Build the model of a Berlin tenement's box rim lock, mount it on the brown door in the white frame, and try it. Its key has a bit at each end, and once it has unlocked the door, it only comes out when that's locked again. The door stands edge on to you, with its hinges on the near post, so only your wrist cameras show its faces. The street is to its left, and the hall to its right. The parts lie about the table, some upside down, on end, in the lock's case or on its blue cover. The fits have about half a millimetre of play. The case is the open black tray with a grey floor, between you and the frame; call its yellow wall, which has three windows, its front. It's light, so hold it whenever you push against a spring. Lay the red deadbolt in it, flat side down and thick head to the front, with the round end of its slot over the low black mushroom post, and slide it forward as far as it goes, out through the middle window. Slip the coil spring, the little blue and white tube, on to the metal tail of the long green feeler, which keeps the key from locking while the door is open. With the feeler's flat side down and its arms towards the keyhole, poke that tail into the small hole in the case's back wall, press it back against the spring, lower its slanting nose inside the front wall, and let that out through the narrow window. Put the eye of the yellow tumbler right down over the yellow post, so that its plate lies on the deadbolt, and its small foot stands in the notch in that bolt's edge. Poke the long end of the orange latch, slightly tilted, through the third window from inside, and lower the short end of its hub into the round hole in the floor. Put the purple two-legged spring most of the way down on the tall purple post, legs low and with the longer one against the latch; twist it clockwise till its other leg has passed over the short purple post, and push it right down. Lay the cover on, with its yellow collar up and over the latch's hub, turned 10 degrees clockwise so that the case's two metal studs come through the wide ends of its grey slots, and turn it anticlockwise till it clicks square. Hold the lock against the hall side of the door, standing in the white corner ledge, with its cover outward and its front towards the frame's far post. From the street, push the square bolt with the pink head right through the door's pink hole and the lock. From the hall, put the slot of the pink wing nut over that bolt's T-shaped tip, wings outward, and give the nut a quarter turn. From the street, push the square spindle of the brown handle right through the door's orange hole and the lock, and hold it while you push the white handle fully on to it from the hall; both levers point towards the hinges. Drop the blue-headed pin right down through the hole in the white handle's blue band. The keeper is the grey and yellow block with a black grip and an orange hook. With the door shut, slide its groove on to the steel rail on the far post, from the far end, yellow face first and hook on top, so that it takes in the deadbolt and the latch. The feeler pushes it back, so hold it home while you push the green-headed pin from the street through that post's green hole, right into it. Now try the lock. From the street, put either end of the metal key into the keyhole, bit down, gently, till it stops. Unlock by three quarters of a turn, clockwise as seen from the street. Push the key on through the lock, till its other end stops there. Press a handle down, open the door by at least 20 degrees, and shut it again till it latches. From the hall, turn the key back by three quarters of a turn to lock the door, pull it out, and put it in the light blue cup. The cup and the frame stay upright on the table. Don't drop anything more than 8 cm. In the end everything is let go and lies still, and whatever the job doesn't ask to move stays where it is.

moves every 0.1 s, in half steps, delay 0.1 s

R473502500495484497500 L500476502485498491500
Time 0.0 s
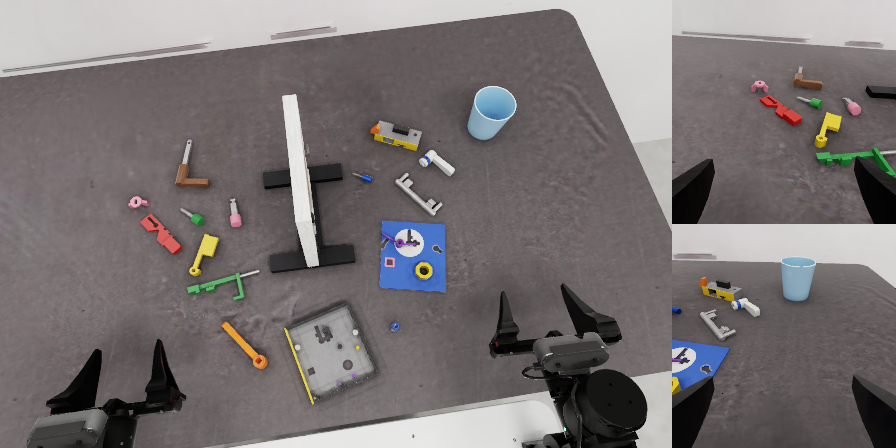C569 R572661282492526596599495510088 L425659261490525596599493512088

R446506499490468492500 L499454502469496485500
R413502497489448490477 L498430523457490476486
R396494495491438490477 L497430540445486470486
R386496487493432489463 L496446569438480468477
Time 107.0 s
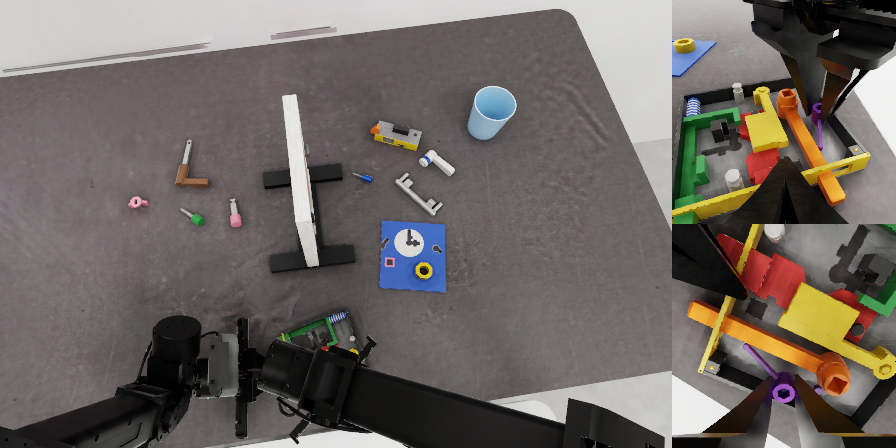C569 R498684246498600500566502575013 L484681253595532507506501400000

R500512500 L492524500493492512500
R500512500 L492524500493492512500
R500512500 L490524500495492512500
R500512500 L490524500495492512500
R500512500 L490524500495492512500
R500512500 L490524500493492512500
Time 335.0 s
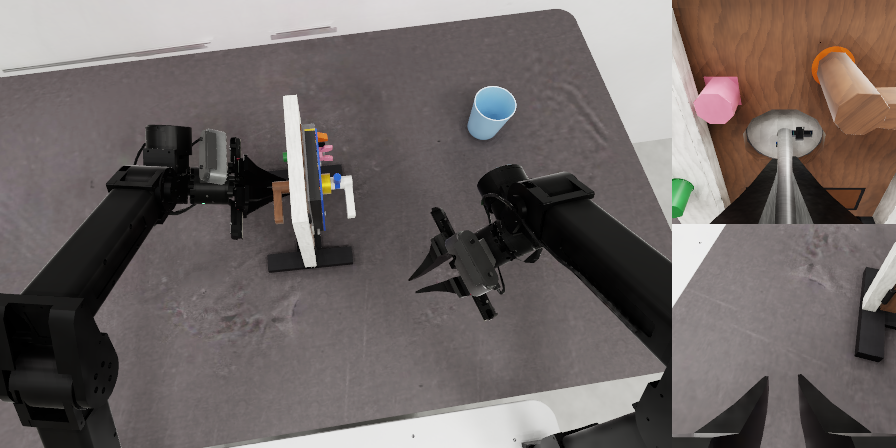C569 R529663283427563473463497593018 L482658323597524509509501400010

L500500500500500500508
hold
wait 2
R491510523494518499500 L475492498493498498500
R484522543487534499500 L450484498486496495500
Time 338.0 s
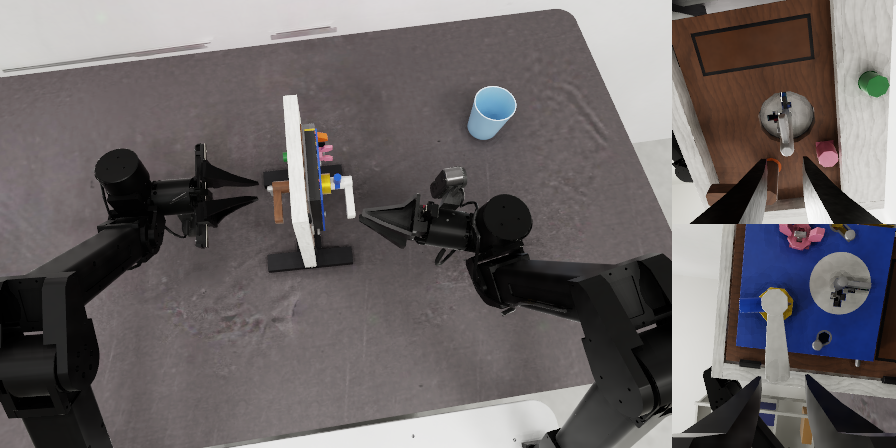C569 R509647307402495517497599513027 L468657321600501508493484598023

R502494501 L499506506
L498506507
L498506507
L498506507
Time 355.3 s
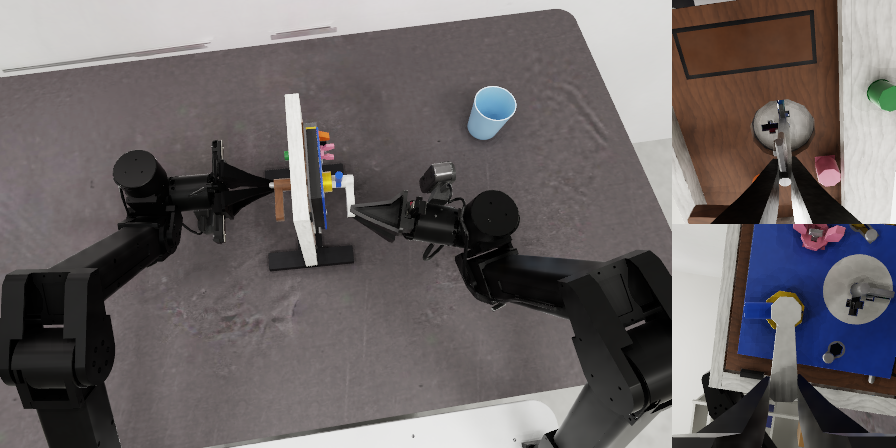C569 R505645308402494517496599516016 L474657323600501508492487599009

L520500499
L520500499
L514500499
L508500498
L504500499
L502500500
L504500499498500500514
L504500499498500500512
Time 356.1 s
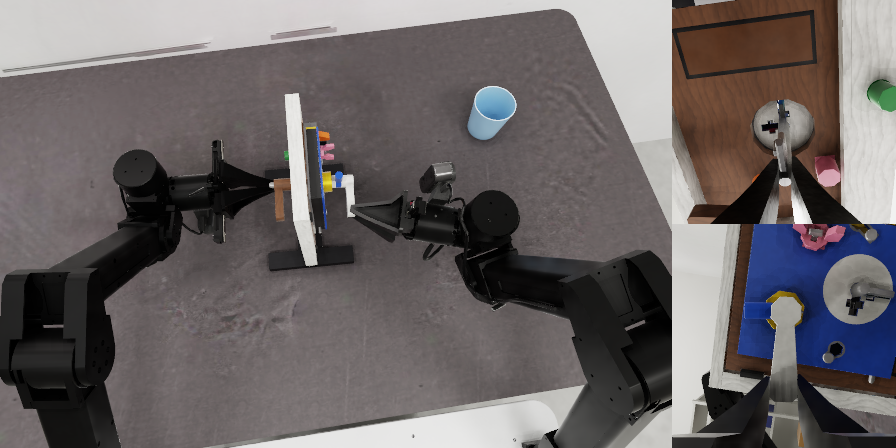C569 R505645308402494517496599516016 L475657323600501508492487599010

L504500499498500500509
L492500502
L484500504
L490500502
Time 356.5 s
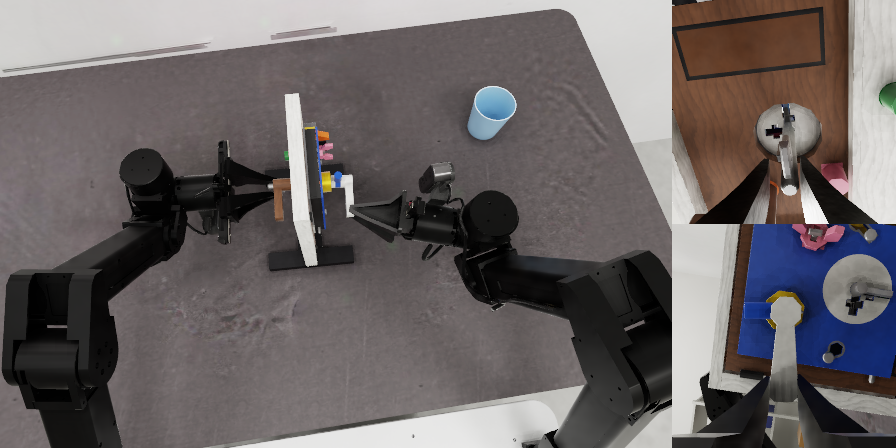C569 R504645308402494517496599516016 L477657323600501507494487599020

L498500500
L504500499502500500500
L506500499
L506500499
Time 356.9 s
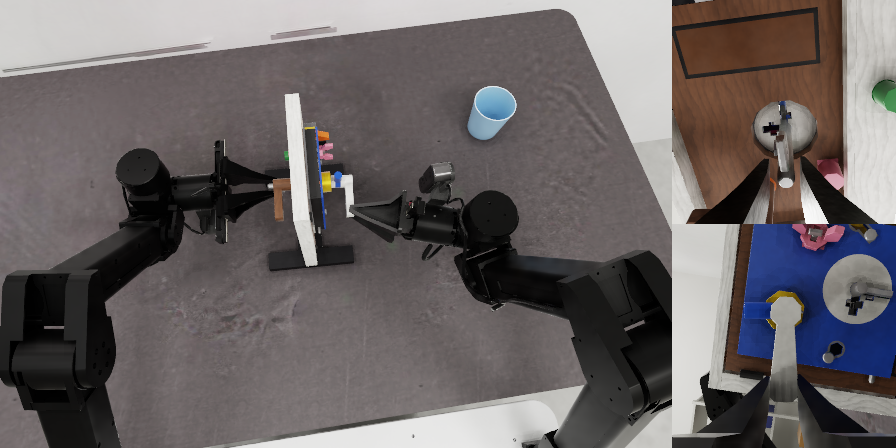C569 R504645308402494517496599516016 L476657323600501508492487599020

L504504499
L502504500
hold
hold
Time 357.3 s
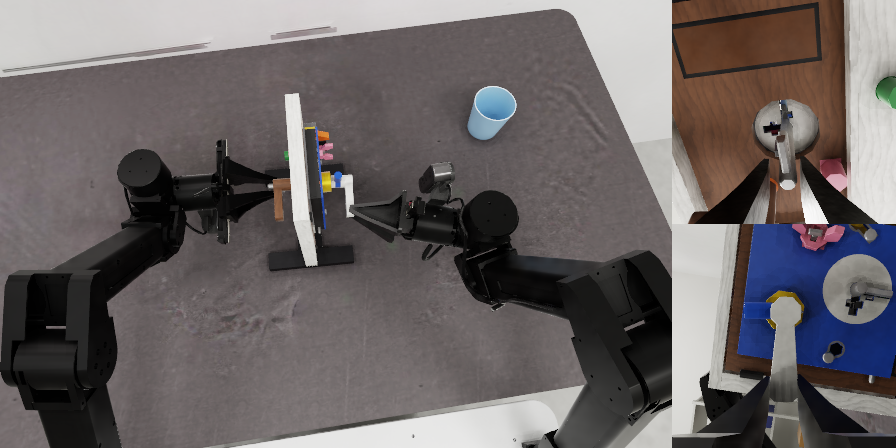C569 R504645308402494517496599516016 L476657323600501508493486599020

hold
hold
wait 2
L496502499502500500500
L489502499502498501500
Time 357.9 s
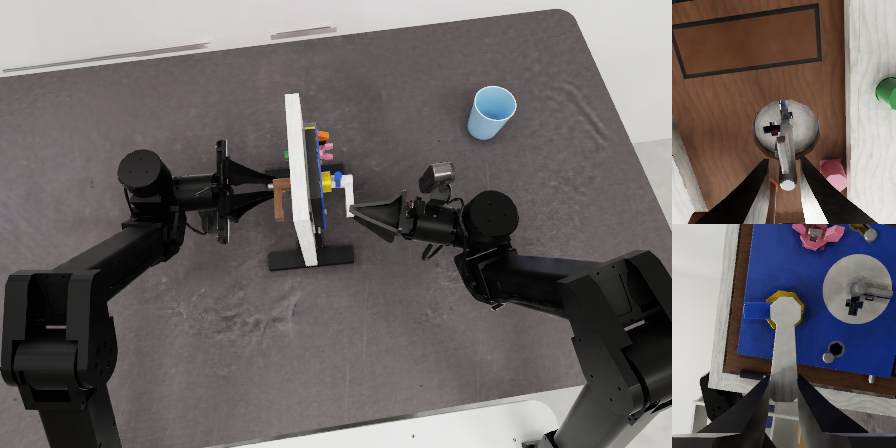C569 R504645308402494517496599516016 L476657323600501508493486599020

L491500498
L494498499
L498492500504498499480
L498492500502500500480
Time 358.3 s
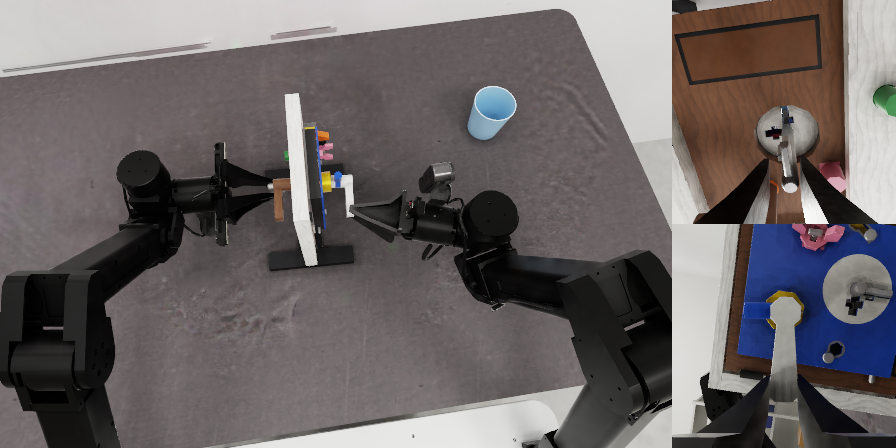C569 R504645308402494517496599516016 L475658323600501509491486599015

L500492498502500500491
L500494500502500500491
L500494500502500500491
L500496500
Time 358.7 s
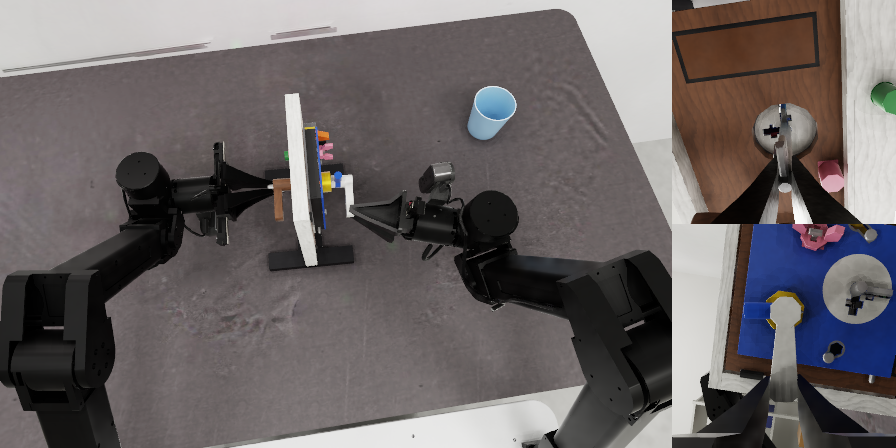C569 R504645308402493517496599516016 L475658323600501510491486599009

L500496500
hold
hold
L500504500547500505491
